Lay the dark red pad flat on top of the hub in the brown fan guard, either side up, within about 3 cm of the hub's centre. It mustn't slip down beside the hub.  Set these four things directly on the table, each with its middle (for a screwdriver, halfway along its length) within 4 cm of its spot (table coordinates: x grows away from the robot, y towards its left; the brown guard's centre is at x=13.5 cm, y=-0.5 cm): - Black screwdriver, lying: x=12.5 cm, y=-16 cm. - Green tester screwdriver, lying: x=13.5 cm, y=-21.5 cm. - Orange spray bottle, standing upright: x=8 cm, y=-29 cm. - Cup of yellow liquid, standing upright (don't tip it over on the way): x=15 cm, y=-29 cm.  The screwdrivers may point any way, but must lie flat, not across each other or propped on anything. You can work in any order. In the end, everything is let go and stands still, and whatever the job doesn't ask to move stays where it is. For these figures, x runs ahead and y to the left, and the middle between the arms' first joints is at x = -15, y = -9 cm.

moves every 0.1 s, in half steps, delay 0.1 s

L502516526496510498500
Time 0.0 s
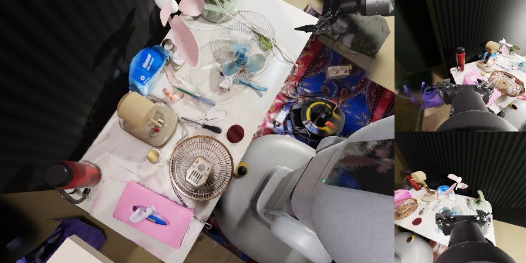C581 R573705374421559517522500598103e650650272 L447705184455558568584500555104e569647145

L505532552494520495500
L502520542498516497500
L504522538496516498494
L507534551492520496494
L504532558492522496495
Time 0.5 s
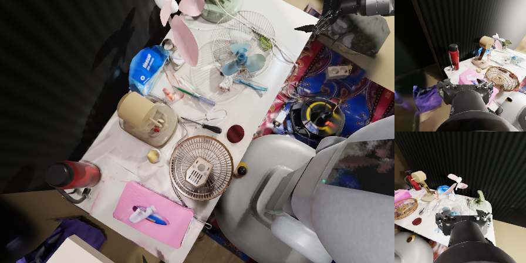C581 R573705374421559517522500598103e650650272 L448711194467563570591500542101e562648143

L506532556492522496495
L505536559492524496500
L506534556493522498500
L505534555492522499495
L505536559490524497500
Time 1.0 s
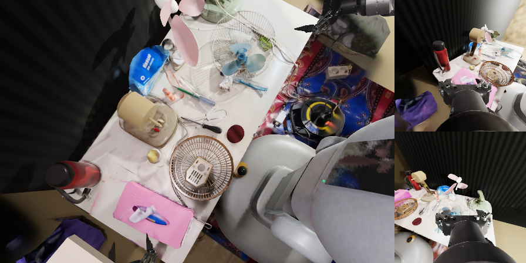C581 R573705374421559517522500598103e650650272 L449720209483569570597500523094e550649143

L503530556493522498500
L505532555492522499500e442502504
L507538558490524497500e438502508
L505534555492522499500
L503534553492522499493
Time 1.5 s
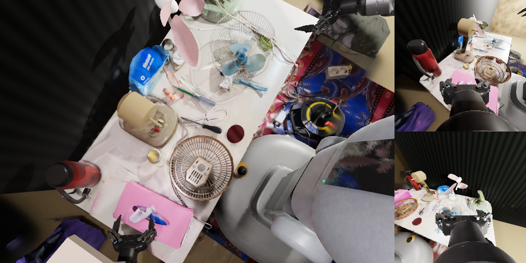C581 R573705374421559517522500598103e650650272 L451728224499575566600500502091e535651145

L506538556490524500493
L502532554491522502495
L505532555493522501500
L505536559493524501500
L505534555493520501500e444500536
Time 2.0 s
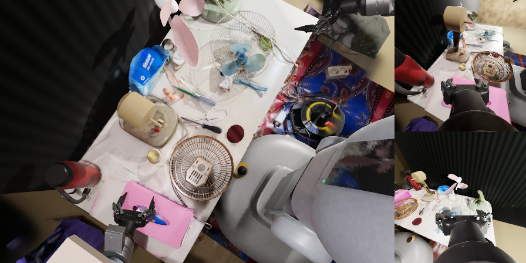C581 R573705374421559517522500598103e650650272 L452737238511580559598500481084e522653154

L502536552491520502500e442498540
L499540551490524503500
L501532550491522502500
L503534549491522502495
L501538550490522503495
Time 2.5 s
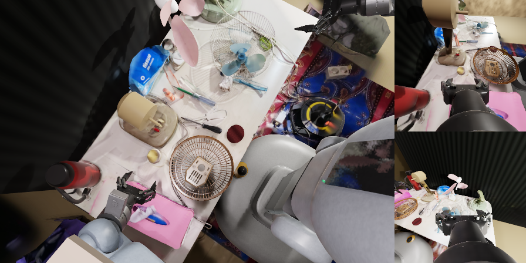C581 R573705374421559517522500598103e650650272 L453746252521585549592500461084e509654167

L501534550491520502500
L501532534496514501500
L503532520496508501500
L505530514496506501500
L504520515
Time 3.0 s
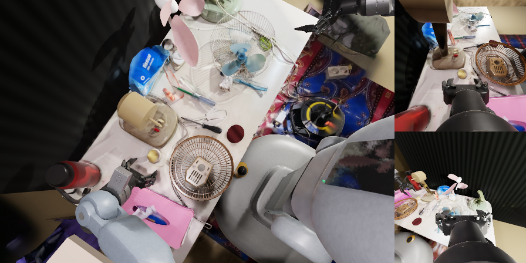C581 R573705374421559517522500598103e650650272 L454755262525588541586500448080e502654180

L501516512498502501500
L502514509498504501500e486494511
L501512512e486494511
L496510505
L502510506500502500500
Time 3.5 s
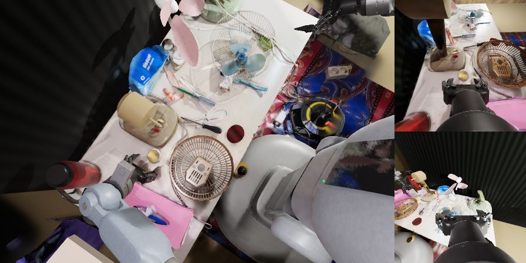C581 R573705374421559517522500598103e650650272 L455758265526588540584500446080e500653184

L502510509498504501500
L499508506
L500504503
hold
hold
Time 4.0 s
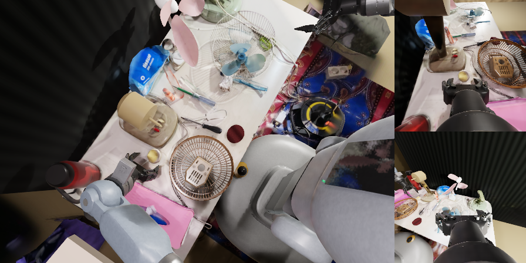C581 R573705374421559517522500598103e650650272 L455760266526588539583500445080e499653187

hold
L510526510
L522552521
L525550519
L510524503499500498494
L496504495499500498494
L496498498500500500488
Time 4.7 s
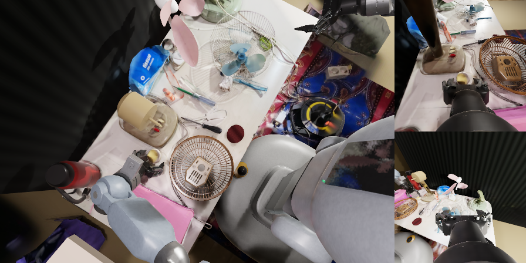C581 R573705374421559517522500598103e650650272 L458768269526588539583500444077e500654192

L498498501500500500488
L500500500500500500488
L500500500500498500488
L500500500500498500488
L498498501500500500488
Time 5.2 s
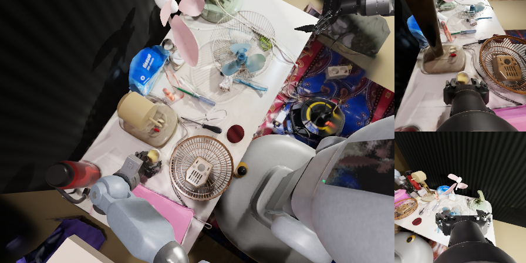C581 R573705374421559517522500598103e650650272 L458768269526588539583499445058e499654192

L498498501500500500488
L498498501500500500488
L498498501500500500494
L498498501500500500494
L500480497500500500494
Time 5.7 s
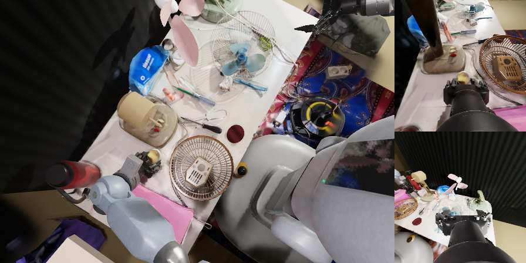C581 R573705374421559517522500598103e650650272 L458768269526588539583500445052e500654191

L501462492500500500504
L501440489
L504426489
L502450499
L499482506
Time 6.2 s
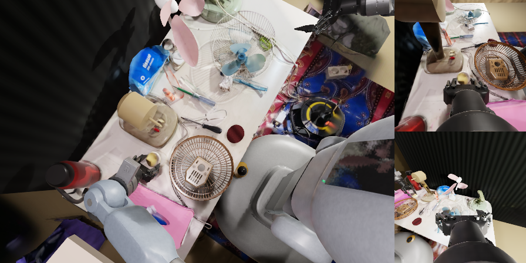C581 R573705374421559517522500598103e650650272 L458756266526589538584499445052e502654182

L504498502
hold
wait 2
L503476500
L503450500
L526438523
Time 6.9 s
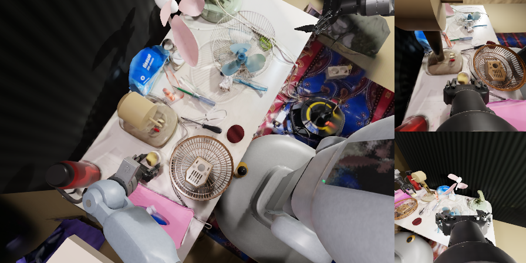C581 R573705374421559517522500598103e650650272 L459752265527589538583499445052e503654180

L553440542503502500500
L569464550503506500500
L563484545e514506495
L563494542e510504497
L560498537500504500500
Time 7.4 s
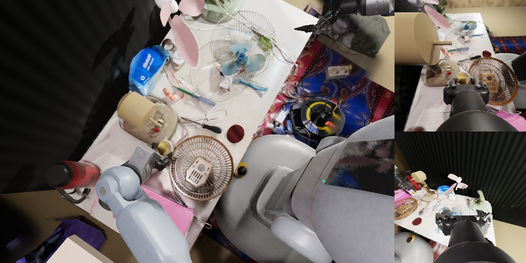C581 R573705374421559517522500598103e650650272 L472743275527588538583499444052e507656177

L562498540
L562498540501504502500
L561500539
L562498540
L562498540500504500500
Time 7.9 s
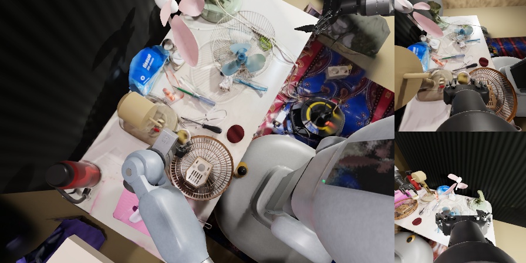C581 R573705374421559517522500598103e650650272 L488743284527589538582499442052e512658179

L562498540e509506515
L559500540e509506515
L558498541
L559498540503504500500
L562500538
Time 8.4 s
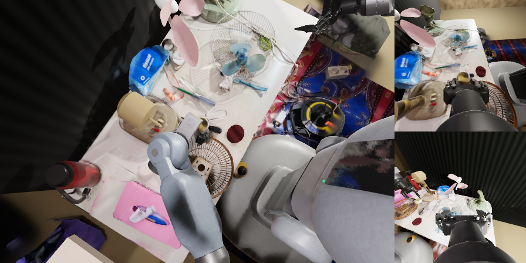C581 R573705374421559517522500598103e650650272 L503743295528588537581499441052e516661184

L560500537
L562500540500502500500
L560502542
L560506537500504500500
L554520534
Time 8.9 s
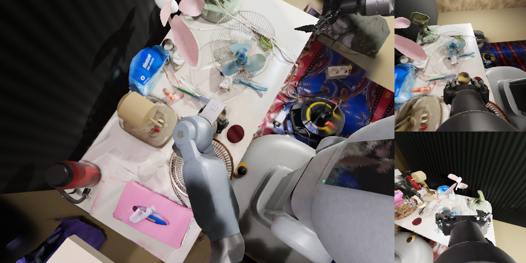C581 R573705374421559517522500598103e650650272 L519743305529588537579500439052e522663191

L550534535
L550538532
L541550526e507500535
L531560524e500496538
L519562518
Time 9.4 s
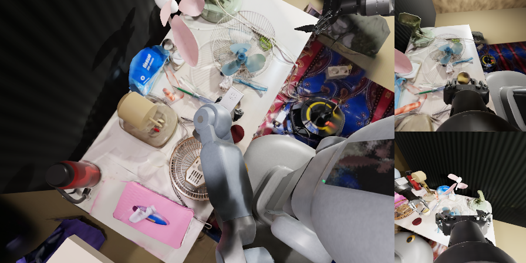C581 R573705374421559517522500598103e650650272 L531751315529588538579500438052e526664199

L514540512
L509532508
L506532511e486494524
L507532509e482492522
L500530503
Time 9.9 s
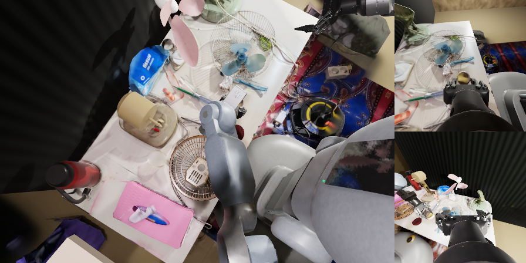C581 R573705374421559517522500598103e650650272 L535761318530588537579499439052e527663206

L502524503
L504516505
L502514506e483494514
L501514504e478492514
L496516501
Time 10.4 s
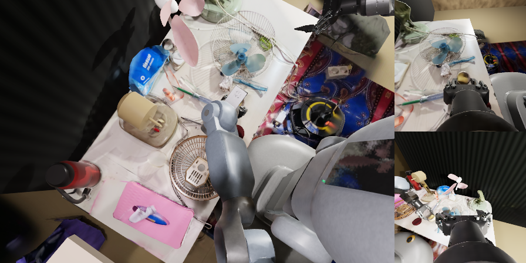C581 R573705374421559517522500598103e650650272 L537765320530588537579499438052e525662209

L497516500
L500510503
L500504503
Le488496504
Le488496504
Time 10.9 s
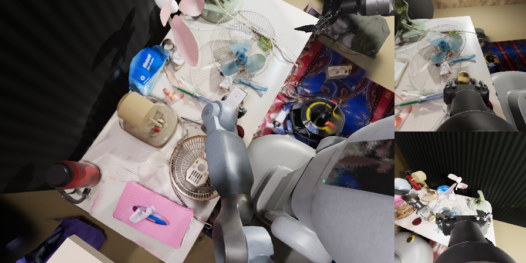C581 R573705374421559517522500598103e650650272 L537768320530588537579499438052e524662211

L493502498
L494502499
hold
hold
hold
L497500500500502500522
